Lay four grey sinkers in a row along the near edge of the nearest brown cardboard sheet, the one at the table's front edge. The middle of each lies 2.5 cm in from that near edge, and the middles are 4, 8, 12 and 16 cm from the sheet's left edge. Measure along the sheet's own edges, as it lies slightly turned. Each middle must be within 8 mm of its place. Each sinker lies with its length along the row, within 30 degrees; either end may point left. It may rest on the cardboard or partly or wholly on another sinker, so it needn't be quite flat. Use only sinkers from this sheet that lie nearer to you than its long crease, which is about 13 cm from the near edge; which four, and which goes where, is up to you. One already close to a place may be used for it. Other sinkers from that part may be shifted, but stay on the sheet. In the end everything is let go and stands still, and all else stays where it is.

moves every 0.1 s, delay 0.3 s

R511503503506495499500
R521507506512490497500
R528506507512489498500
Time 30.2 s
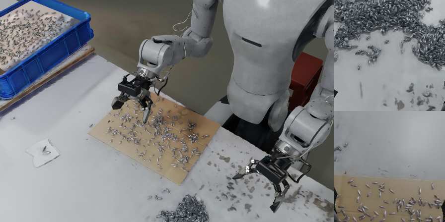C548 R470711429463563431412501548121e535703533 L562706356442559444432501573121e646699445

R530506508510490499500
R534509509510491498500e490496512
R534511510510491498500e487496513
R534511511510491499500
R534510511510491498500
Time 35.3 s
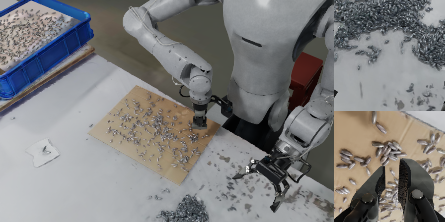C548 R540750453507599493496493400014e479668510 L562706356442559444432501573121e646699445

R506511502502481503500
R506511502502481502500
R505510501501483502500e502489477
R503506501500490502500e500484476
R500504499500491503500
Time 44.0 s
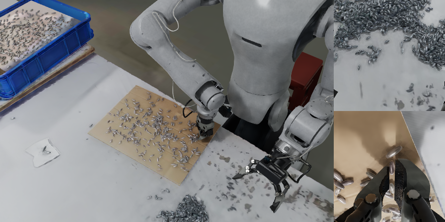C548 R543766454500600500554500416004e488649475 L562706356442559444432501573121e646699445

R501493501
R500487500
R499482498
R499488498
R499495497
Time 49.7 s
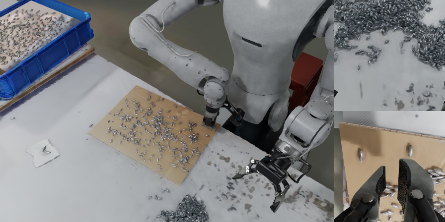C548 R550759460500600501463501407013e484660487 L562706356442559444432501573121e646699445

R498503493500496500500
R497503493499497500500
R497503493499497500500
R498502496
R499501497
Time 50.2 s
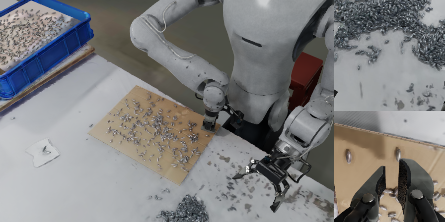C548 R549761457500600501469501405013e485660486 L562706356442559444432501573121e646699445

hold
hold
hold
hold
R500504500
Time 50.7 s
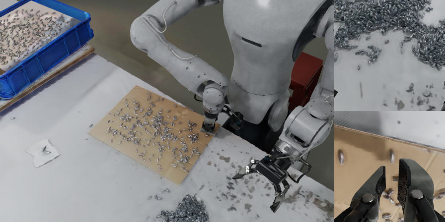C548 R549761456500600500470500405013e485660485 L562706356442559444432501573121e646699445

R500509501
R500511502
R501512502
R501509501
R501507502
R501504501
R500503501
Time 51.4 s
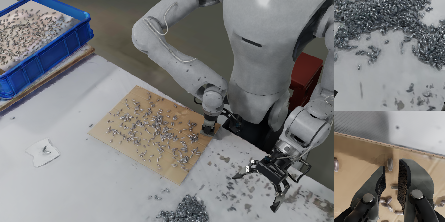C548 R548765456500600500470500405013e486661485 L562706356442559444432501573121e646699445

R501502501501499500487
R501502502501499500487
R501501502500500500495
hold
R500497502
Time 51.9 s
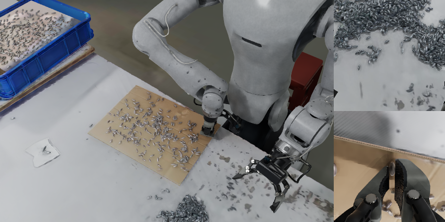C548 R549766456500600501471501404005e486662485 L562706356442559444432501573121e646699445

R500493502
R500487500
R499483498
R499489498
R499496498
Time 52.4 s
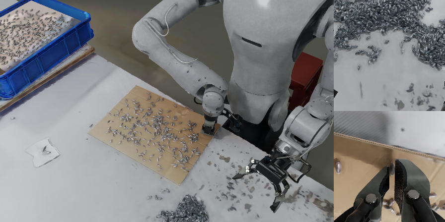C548 R549764457500600501471501404005e486661485 L562706356442559444432501573121e646699445

hold
hold
R497496510500505500496
R496494521500510500496
R494496532501510500496
R494499536501508500495
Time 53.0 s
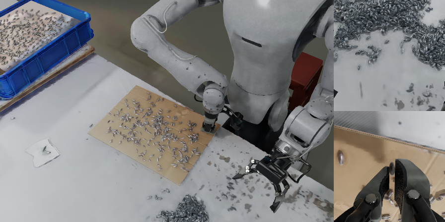C548 R548761457500600500468500405005e484659487 L562706356442559444432501573121e646699445

R494501534501506500496
R496501525501504499496
R498505519501505499495
R498507515500506500495
R499508515501505500496
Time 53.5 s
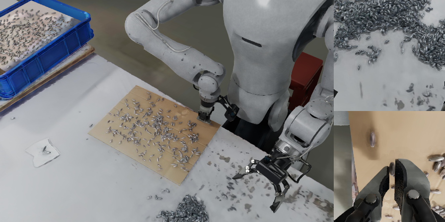C548 R545760471500600501455501410005e479660495 L562706356442559444432501573121e646699445

R500507512501504500496
R500506510500504500496
R500504506e499505509
R500504504
R501506501
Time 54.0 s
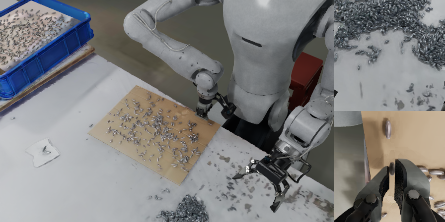C548 R544763476499600500447500415005e478661500 L562706356442559444432501573121e646699445

R501508501
R501505501
R501504501
R501504501
R501503501500499499514
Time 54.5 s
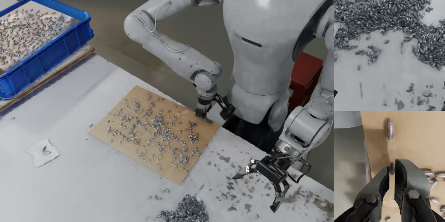C548 R544765477500600501447500415005e479663501 L562706356442559444432501573121e646699445

R502502501501499499509
R500502501501500500506
hold
hold
hold
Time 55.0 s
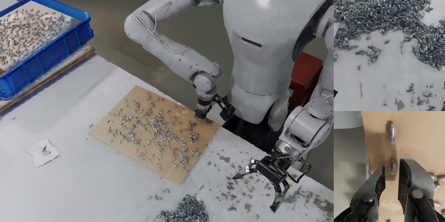C548 R544766477500600501447501415014e479663501 L562706356442559444432501573121e646699445

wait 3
R500495500
R500490500
R496482498499492500500
R491478497499483500500
R484483496499480500500
R479490495499481501500
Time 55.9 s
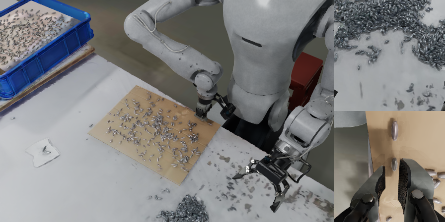C548 R544763477501600502451502413014e478661501 L562706356442559444432501573121e646699445

R477495495499481501500
R478496495500481500500
R477498495500481501500e493485508
R476499494499481501500e494487508
R478501496500482500500
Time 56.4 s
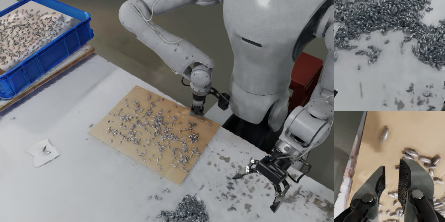C548 R535757476501600501490501400014e474650502 L562706356442559444432501573121e646699445

R478502496500483501500
R485501497500490501500
R488501498500492500500
R489502498500490500500
R487502498500491501500
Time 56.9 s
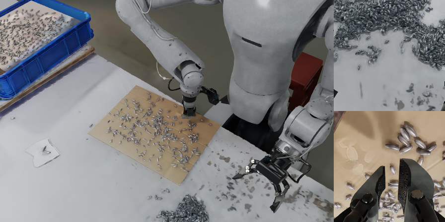C548 R527758474500600501516501401014e472645503 L562706356442559444432501573121e646699445

R490502498500493500500
R493501499500495500500
R494502499500493501500
R494503499500490500500
R493503499500489500500e500497499
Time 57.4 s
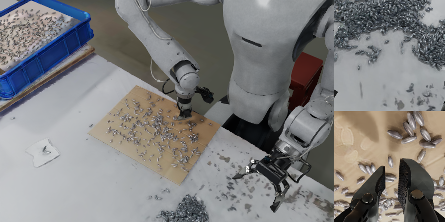C548 R523759473500600500532500405014e472642503 L562706356442559444432501573121e646699445

R493502500500491501500
R497501500500496500500
hold
hold
hold
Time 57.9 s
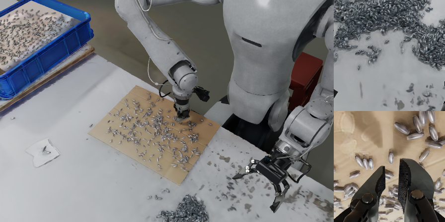C548 R521760473500600500545500410014e472641502 L562706356442559444432501573121e646699445

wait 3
R499504501
R499508500
R501511501
R502512501
R502509502
R501507501
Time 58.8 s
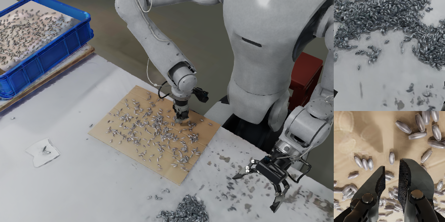C548 R520763473500600500545500411014e472642501 L562706356442559444432501573121e646699445

R501505501
R501503501
R502502501500501500486
R502501501500501500486
R502501500500501500495
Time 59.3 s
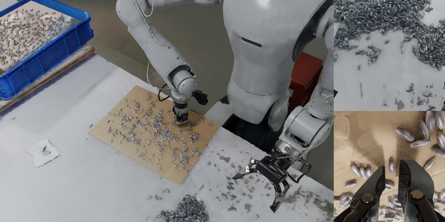C548 R520766473500600500545500411014e473644500 L562706356442559444432501573121e646699445

hold
R502497500
R501493501
R500486500
R499483499
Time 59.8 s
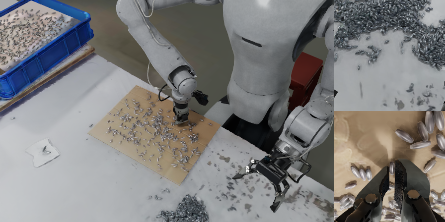C548 R520765473500600500544500410005e472643501 L562706356442559444432501573121e646699445

R499489499
R499496499
R500499499
hold
hold
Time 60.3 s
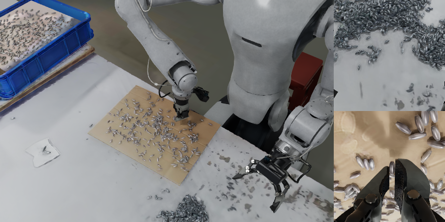C548 R520761473500600500544500410005e472642503 L562706356442559444432501573121e646699445

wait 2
R502498502500508500496
R505498504500516500495
R511498507500519499496
R514499509501520499496
R515499510501520499496
R515500510500519499495
R515500511500519499495
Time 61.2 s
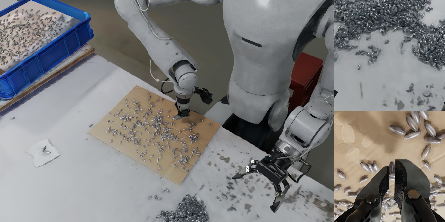C548 R523759475499600500519501402005e471644506 L562706356442559444432501573121e646699445

R514501511501520499496
R515501510501520500496
R515502510500519500496e503519513
R516502511500519499496e504519515
R515503512501520499496
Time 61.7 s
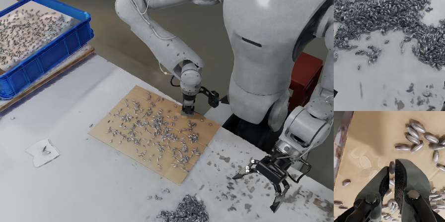C548 R530759479499600500480500402005e472651510 L562706356442559444432501573121e646699445

R510502508501511499496
R507506506501509499496
R505508504500512500495
R505509505501512500496
R503506504501507499496
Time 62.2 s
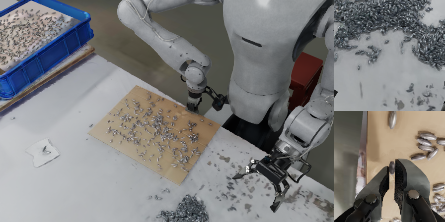C548 R535760481500600500457500410005e473657513 L562706356442559444432501573121e646699445

R501505502
R500506501
R500508501
R501506500
R501505501
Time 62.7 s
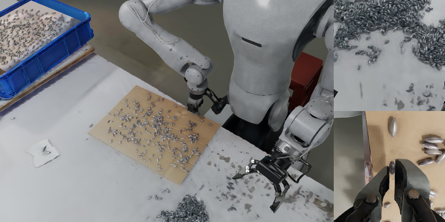C548 R535763482500600501448501415005e474660514 L562706356442559444432501573121e646699445

R501504501
R500503501500500500514
R500502501500500500509
R500502501500500500506
R501501501
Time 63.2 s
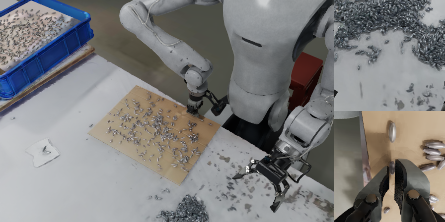C548 R536765482500600501448501415010e475661514 L562706356442559444432501573121e646699445

R501501502
hold
hold
hold
hold
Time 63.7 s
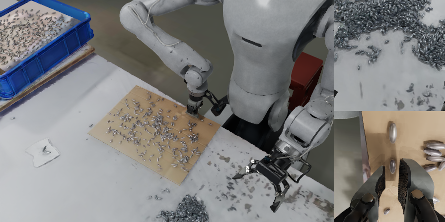C548 R536766483500600501448501415014e475661514 L562706356442559444432501573121e646699445

R500495500
R500490500
R492481504500507500500
R485475508500514501500
R476482514500516501500
R472491518500514500500
R476497516500510501500
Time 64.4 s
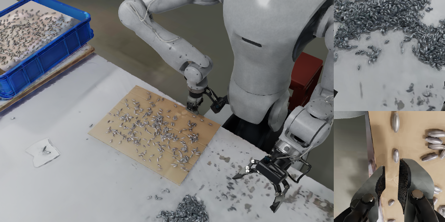C548 R533759485500600502440501420014e473658519 L562706356442559444432501573121e646699445

R480499514500509501500
R483501512500509500500
R482502512500508500500
R485501510500506500500e504495523
R488501507500505501500
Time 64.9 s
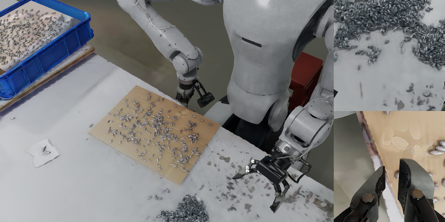C548 R523757492501600501426501433014e472651534 L562706356442559444432501573121e646699445

R492502505500506500500
R493503504500506500500
R493504504501505501500
R494504504501505500500
R495503504500505500500
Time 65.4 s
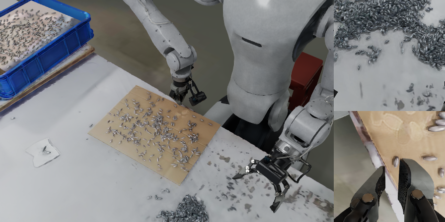C548 R518758495501600501420501440014e473649542 L562706356442559444432501573121e646699445

R494503504500505500500
R496502503500503500500
R497501501
hold
hold
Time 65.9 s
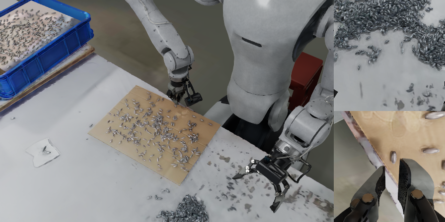C548 R516760497501600501416501446014e474648544 L562706356442559444432501573121e646699445

hold
R499504500
R499508499
R500511500
R501511500
R501509501
R501506501
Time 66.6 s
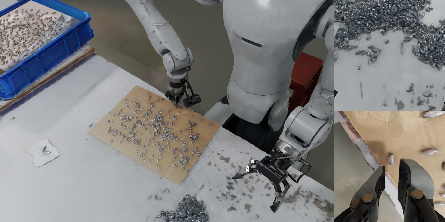C548 R515763497500600501415501447014e474649544 L562706356442559444432501573121e646699445

R501504500
R501503500
R501502500500501500486
R501501500500501500486
R501500500500500500495
